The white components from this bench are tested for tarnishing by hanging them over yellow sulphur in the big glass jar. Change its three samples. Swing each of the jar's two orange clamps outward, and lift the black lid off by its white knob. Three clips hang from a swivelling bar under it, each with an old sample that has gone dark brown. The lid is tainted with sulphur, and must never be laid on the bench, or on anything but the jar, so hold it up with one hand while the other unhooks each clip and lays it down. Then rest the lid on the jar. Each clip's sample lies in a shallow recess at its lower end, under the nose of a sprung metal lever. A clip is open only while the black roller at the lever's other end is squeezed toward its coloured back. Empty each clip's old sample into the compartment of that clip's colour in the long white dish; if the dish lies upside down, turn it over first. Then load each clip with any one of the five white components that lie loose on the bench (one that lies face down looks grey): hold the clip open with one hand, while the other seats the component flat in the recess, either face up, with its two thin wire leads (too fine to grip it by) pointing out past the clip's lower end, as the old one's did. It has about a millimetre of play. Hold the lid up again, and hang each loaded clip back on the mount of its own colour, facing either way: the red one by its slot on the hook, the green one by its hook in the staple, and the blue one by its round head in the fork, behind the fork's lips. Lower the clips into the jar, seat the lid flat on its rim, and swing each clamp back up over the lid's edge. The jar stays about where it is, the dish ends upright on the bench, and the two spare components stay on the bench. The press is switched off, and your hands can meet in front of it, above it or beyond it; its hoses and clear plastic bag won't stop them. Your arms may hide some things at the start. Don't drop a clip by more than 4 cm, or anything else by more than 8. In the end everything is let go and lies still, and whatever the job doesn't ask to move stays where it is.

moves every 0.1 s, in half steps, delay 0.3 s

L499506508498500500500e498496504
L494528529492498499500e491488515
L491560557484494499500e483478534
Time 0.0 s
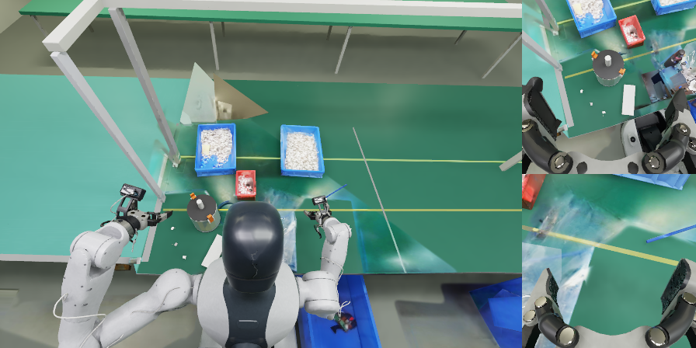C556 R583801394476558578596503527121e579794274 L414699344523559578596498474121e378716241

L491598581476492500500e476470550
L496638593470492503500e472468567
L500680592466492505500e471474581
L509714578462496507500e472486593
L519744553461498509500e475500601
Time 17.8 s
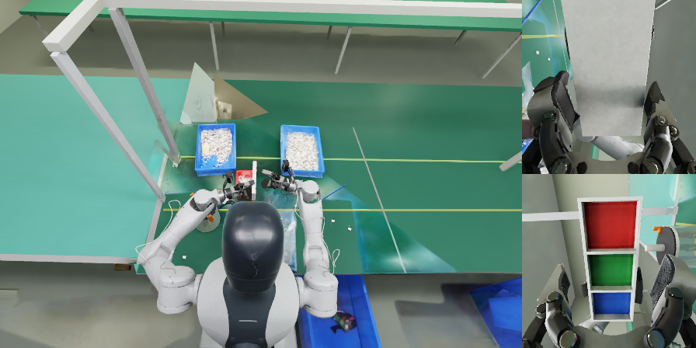C556 R507755415406500535499600498098e574781319 L502755400594500533500400501078e397766314

R478498506
R482500506
R484498505
R484498505
R484498503
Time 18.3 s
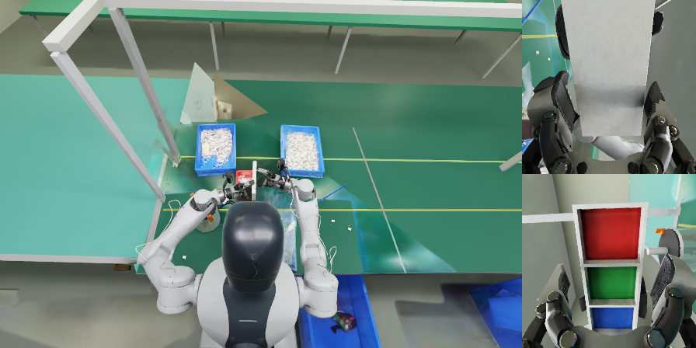C556 R502755417406500535499600498098e570780321 L502755400594500533500400501078e397766314

R486500503
R492500503
R496500502
hold
hold
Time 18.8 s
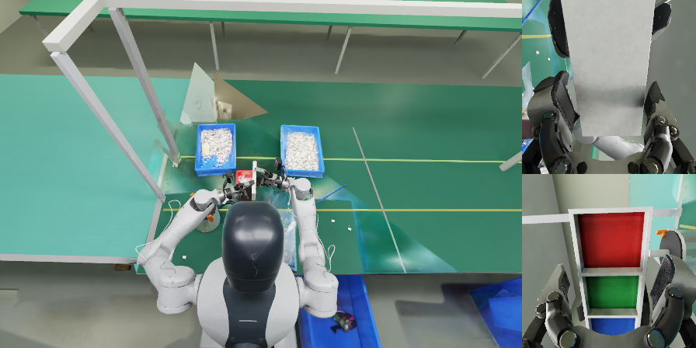C556 R499755418406500534499600498098e569780322 L502755400594500533500400501078e397766314

R498498500500500500460
R498498500500500500460
R500500500500500500460
R500500500500500500460
R500500500500500500460
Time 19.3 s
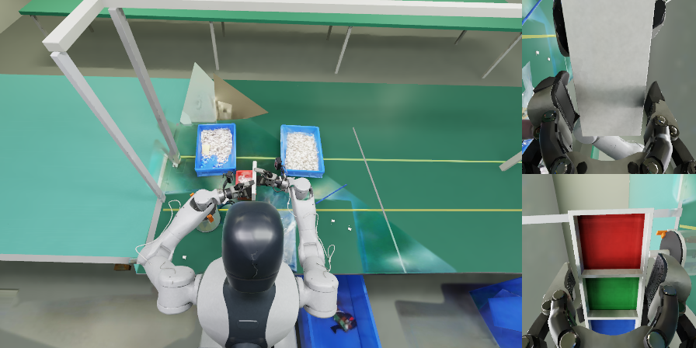C556 R498755418406500534499600498082e569780322 L502755400594500533500400501078e397766314

R500500500500500500460
hold
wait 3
L500500500500500500520
L500500500500500500520
L500500500500500500518
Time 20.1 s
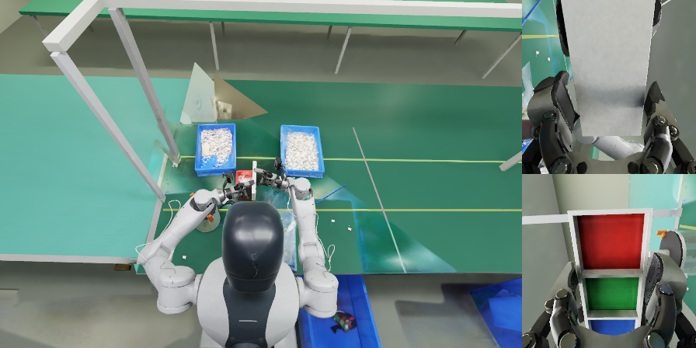C556 R498755418406500534499600498078e569780322 L502755400594500533500400501078e397766314

hold
hold
hold
hold
L494500497
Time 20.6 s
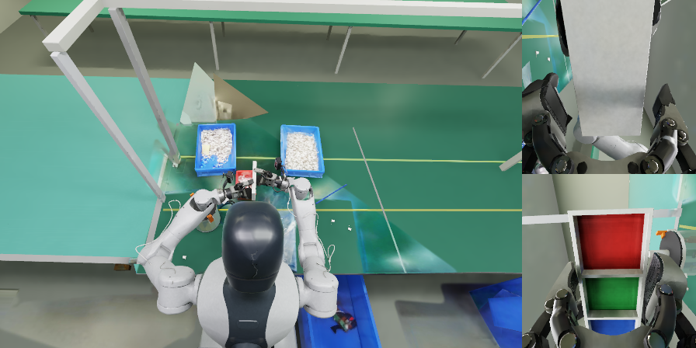C556 R498755418406500535499600498078e569780322 L502755400594500533500400501097e397766313

L485500493
L481500494
L483502493
L486500495
L488502495
L488502495
L490502495
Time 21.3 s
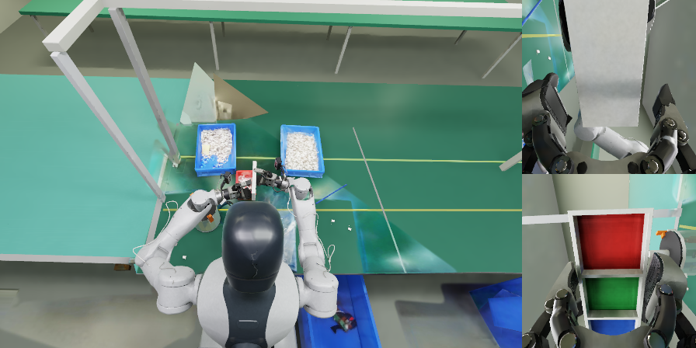C556 R498755418406500535499600498078e568780322 L499754398595500533500400501097e395765312

L490500497
L490500497
L490502495
L490502495
L492502495
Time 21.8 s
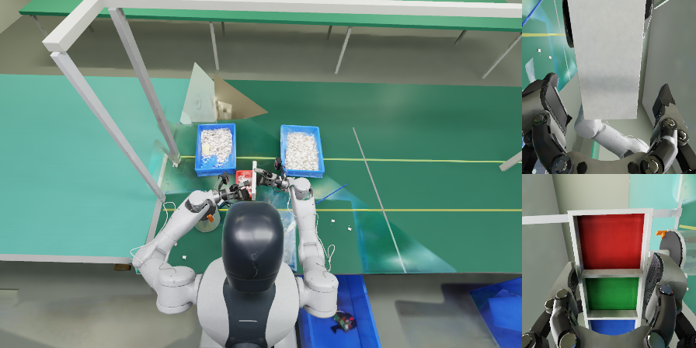C556 R498755418406500535499600498078e568780322 L496754398595500533500400501097e393764310

L490500497
L490500495
L490500497
L492502497
L494502497
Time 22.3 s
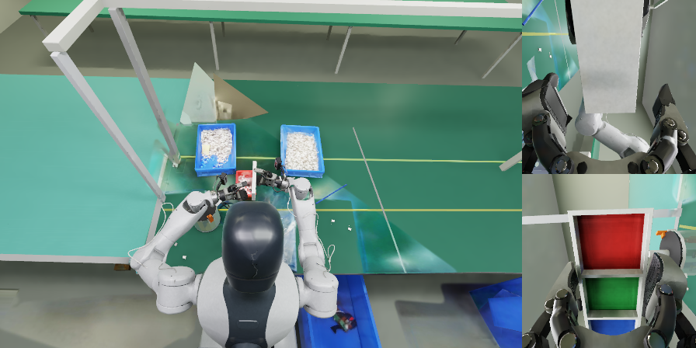C556 R498755418406500534499600498078e568780322 L494754397595500533500400501097e391764309

hold
hold
hold
hold
R522518494501500488490
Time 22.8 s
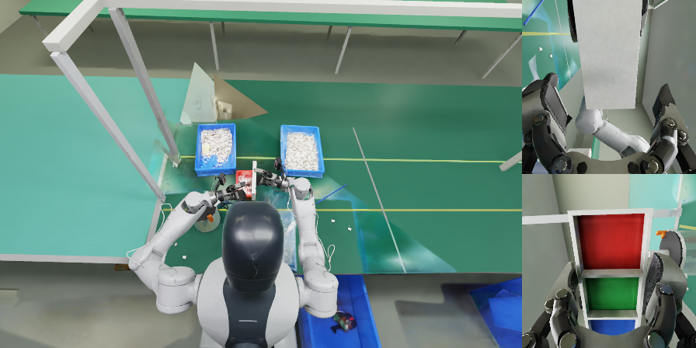C556 R498755418406500535499600498078e569780322 L492754396594500533500400501097e390763308

R545538488500500478490
R563548486500502474490
R545536490500502482490
R543536488500500482490
R549544486500498478490
R563552486500500474490
R543536490498502482490
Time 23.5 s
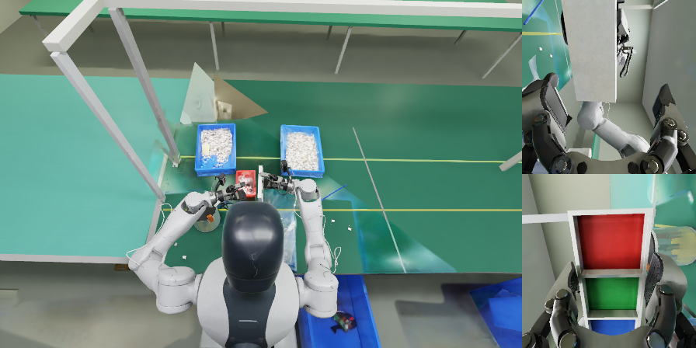C556 R508762416407514535514599498078e577779320 L492755396594500533500400501097e390763308

R543534490498500480490
R551542485500500476490
R563548486502502474490
R543534490500500482490
R543536488498500482490
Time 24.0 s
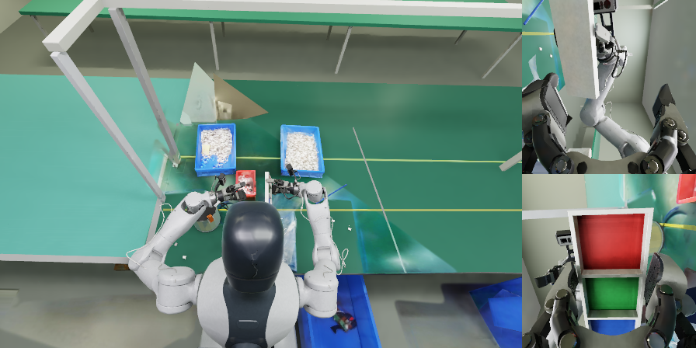C556 R519772413411531534532595498078e586778317 L492755396594500533500400501097e390763308

R553542485500500478490e549480484
R563548484500500474490e555476481
R545538490498500480490
R545536490500500480490
R553542485500500478490
